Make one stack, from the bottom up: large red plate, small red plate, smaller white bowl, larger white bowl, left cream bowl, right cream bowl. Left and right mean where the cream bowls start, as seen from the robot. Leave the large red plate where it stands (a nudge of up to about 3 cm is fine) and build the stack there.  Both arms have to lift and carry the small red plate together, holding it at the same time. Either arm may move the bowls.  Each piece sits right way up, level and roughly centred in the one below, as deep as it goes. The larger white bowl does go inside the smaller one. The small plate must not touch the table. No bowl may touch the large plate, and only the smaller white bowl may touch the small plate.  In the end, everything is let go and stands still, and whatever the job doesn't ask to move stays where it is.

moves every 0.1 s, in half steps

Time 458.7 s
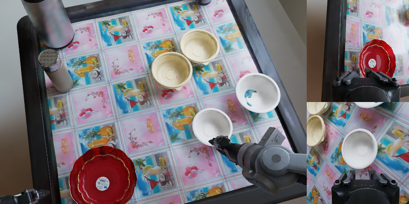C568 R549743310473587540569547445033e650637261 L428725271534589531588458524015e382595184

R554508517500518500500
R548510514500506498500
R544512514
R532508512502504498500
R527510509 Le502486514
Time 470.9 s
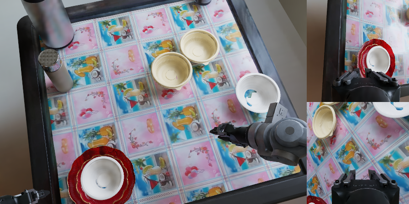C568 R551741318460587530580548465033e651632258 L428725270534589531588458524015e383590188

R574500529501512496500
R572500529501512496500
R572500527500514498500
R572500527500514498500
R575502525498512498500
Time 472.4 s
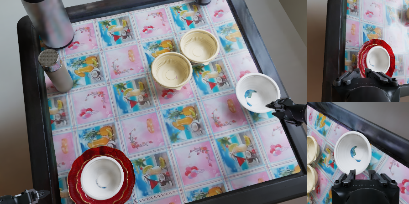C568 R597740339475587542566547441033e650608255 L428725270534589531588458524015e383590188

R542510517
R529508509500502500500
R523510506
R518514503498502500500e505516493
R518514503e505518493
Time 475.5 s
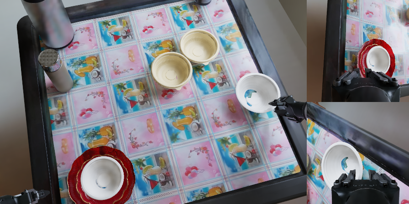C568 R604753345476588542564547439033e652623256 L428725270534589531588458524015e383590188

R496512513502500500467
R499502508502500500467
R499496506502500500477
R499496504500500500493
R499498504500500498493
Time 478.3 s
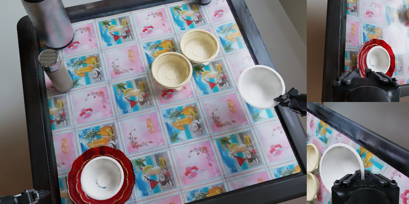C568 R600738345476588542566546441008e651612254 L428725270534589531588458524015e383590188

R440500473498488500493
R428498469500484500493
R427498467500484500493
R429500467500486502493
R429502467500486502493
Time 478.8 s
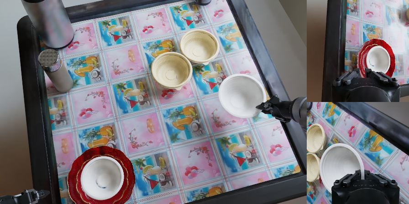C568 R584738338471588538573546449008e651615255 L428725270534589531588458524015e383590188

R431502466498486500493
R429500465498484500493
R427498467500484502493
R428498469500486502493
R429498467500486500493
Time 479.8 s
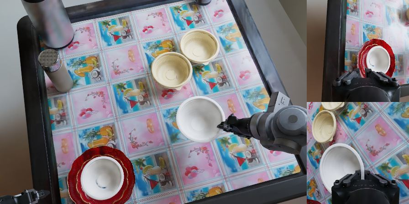C568 R551738321464589528584544468008e650635259 L428725270534589531588458524015e383590188

R428496469502486502493
R428496469502484502493
R429498467498484500493e480580509
R427498467498486502493e474584510
R424496469499486504493
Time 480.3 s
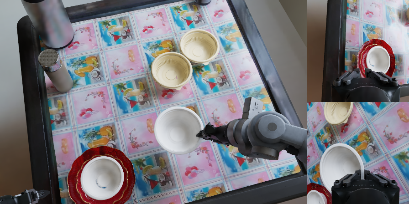C568 R534738314461589523587544479008e646653262 L428725270534589531588458524015e383590188

R429500465500486502493
R429498467500486500493
R429498465500484502493
R427496467500484502493
R431500466498486500493e449574515
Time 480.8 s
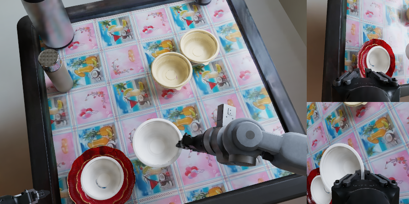C568 R518738306459589517590543490008e636670267 L428725270534589531588458524015e383590188

R427498467500486502493e445572515
R429498467500486502493
R433500466498486500493
R431500468500484500493
R430500470500484500493
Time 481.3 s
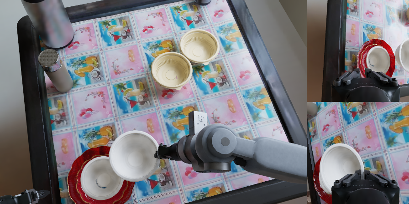C568 R501737298457589511590543501008e621684272 L428725270534589531588458524015e383590188

R431502468498484500493
R432500470500490502493
R432502470e440526532
R433504466e435522533
R434504468
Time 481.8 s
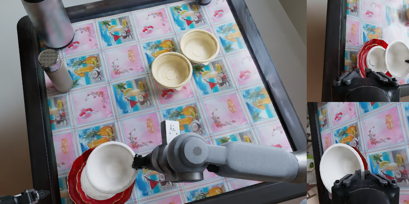C568 R485737291456589509590544506008e607692278 L428725270534589531588458524015e383590188

R442520472
R452536475
R474548483e482502511
R490548488e498492514
R502538500
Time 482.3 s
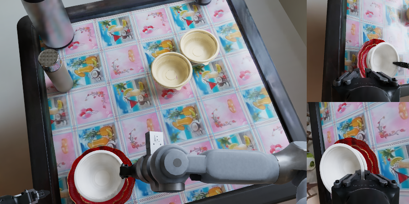C568 R475745286455589508589545507008e599695280 L428725270534589531588458524015e383590188

R504530501
R502516500
R503510496
R500502498500498498514
R500502498500498498511
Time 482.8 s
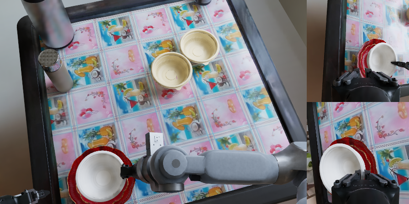C568 R476748287456589509590544507009e600695280 L428725270534589531588458524015e383590188

R500500498500500500508
Re503486519
R511482498498500500517e510480524
R520462501500498498517
R524444504502500500512
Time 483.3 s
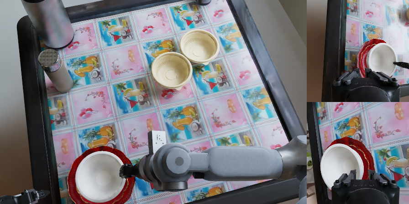C568 R478745286457590508590543507031e601692283 L428725270534589531588458524015e383590188

R526436504
R516458503
R503484505e508486514
Re502490511
hold
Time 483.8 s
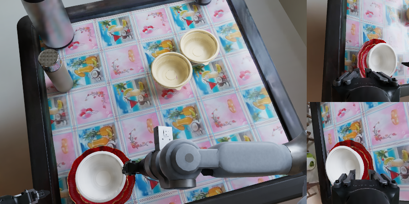C568 R481737287456589509590544507033e604689286 L428725270534589531588458524015e383590188

hold
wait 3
R508500512500504500500
R516500525500508500500
R529500546502514502500
R535500555502516502500e542468503
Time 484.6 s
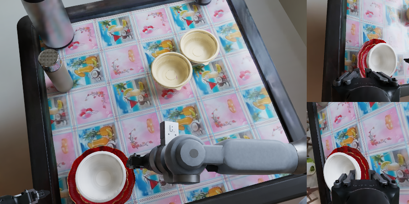C568 R485737293456589512590544501033e608686285 L428725270534589531588458524015e383590188

R541500558500518500500e542466503
R540498562502518500500
R540500564502520500500
R540502562502520500500
R538502559502518502500
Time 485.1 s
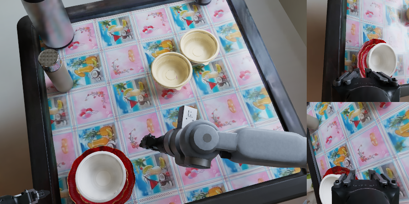C568 R495737308457588520588545487033e617680284 L428725270534589531588458524015e383590188

R540502560502518502500
R542502562500520500500
R542502562500520500500
R540500562502520500500
R542502560502520500500
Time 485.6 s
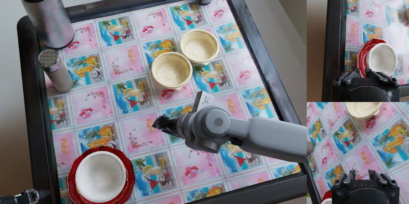C568 R505737323461588527584546473033e623676282 L428725270534589531588458524015e383590188

R540502560502518502500
R542502562500520502500
R542502560500520500500
R540502562502520500500
R540502560502518500500
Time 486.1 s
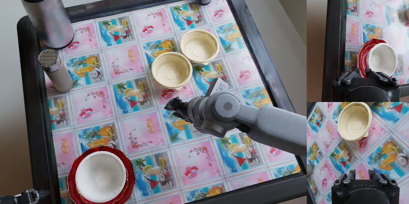C568 R514737338465587534578548460033e627673280 L428725270534589531588458524015e383590188

R542502560502518500500
R542502562502522502500e502510488
R542502562502524502500e498514487
R541506558500526502500
R537508555500526502500
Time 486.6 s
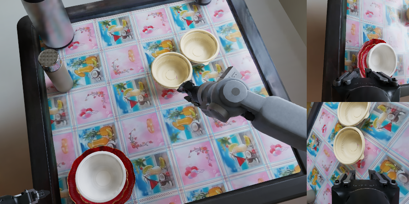C568 R524738352470586541569549447033e627674278 L428725270534589531588458524015e383590188

R523506532500516500500
R518508525500506500500
R517510529
R522510534500504500500
R520506528
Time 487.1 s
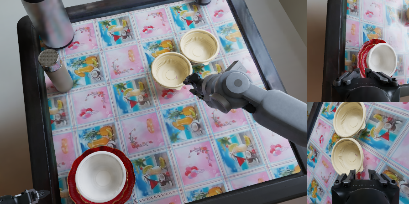C568 R529740360473586543564549441033e627674279 L428725270534589531588458524015e383590188

R513506520
R509508516
R510508514500502500500
R506506511
R504504511e495510495
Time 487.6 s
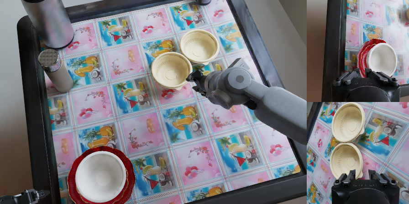C568 R532742364474586544564549441033e627674279 L428725270534589531588458524015e383590188

R502504511502502500500e495510495
R507508509
R505508505
R504508501
R500504498
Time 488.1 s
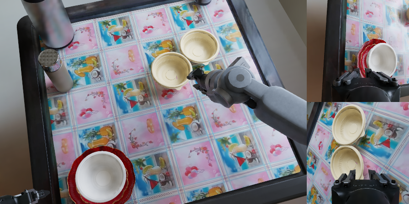C568 R533743366474585545563550441033e626675278 L428725270534589531588458524015e383590188

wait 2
R495516505
R492528511
R489540516
R486546520
R489538518
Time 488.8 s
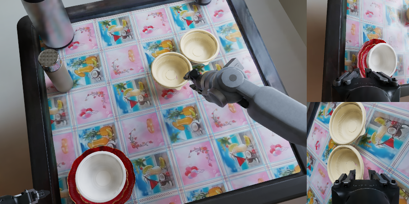C568 R530751369474586545563550441033e622679280 L428725270534589531588458524015e383590188

R492530513
R496512510500500500467
R498504502500500500467
R498500502500500500477
R498500500500500500492
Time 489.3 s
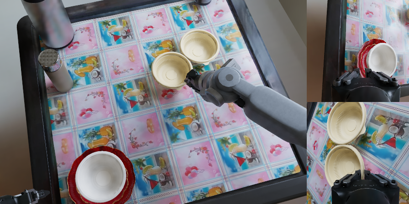C568 R530753370474586545563550440009e620680280 L428725270534589531588458524015e383590188

R500500500500500500492
R500500500500500500492
R495496495
R492492490
R492478490
R493468495
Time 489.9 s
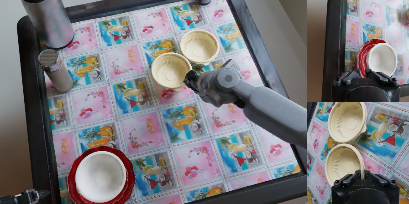C568 R529751368475586544563549440009e621680280 L428725270534589531588458524015e383590188

R496448499e502498500
R496432501e502496500
R495432503
R496440501
R497462504
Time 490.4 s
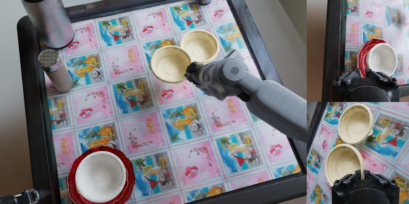C568 R528738368474586544563550440009e621678281 L428725270534589531588458524015e383590188

R497484504
hold
hold
R492496486500496500493
R484494475500492500493
R471492454500484500493
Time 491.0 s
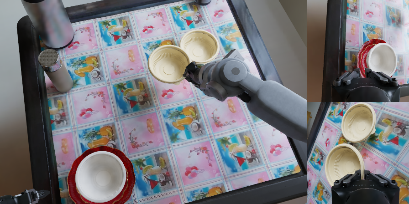C568 R526736366473585544565550443008e622677281 L428725270534589531588458524015e383590188

R466492441500480500493
R462492437500480500493
R462492437500480500493
R462490437500478500493
R462490437500478500493
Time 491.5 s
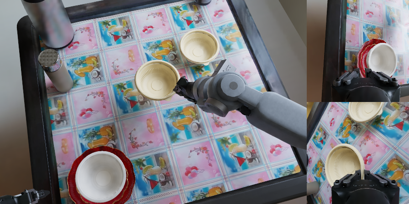C568 R517734351465585539574551456008e624677280 L428725270534589531588458524015e383590188

R462492437500478500493e498510489
R463492435500478500493e496512489
R460490436502480500493
R460488438502478500493
R459494434500478500493
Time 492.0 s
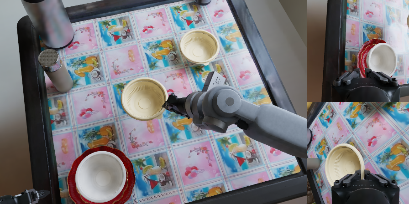C568 R508731336459585532581551470008e623679278 L428725270534589531588458524015e383590188

R462492437500480500493
R460492436500478500493
R460492438502480500493
R460492438502480500493
R461494434500480500493
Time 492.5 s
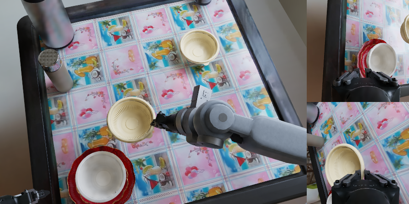C568 R499730320454585525585550485008e621681279 L428725270534589531588458524015e383590188

R462494439500480500493
R460494438502478502493
R460496438502478502493
R460496436500478500493
R460496438500480500493
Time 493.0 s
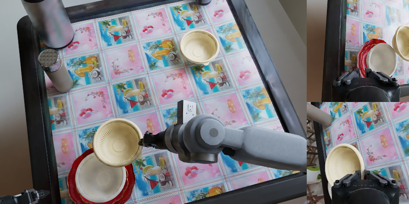C568 R490730306450585517586550499008e616684281 L428725270534589531588458524015e383590188

R460494440502482500493
R462498437502488500493
R460496436e463518512
R461504434e462520510
R462508437
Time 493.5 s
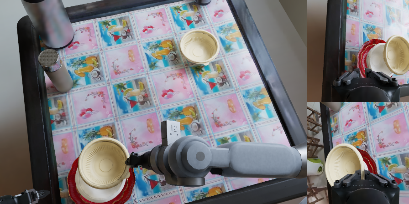C568 R480730291449585515586551506008e607689283 L428725270534589531588458524015e383590188

R470526450
R479542460
R493550481
R500546490e507498495
R502536498e508494501
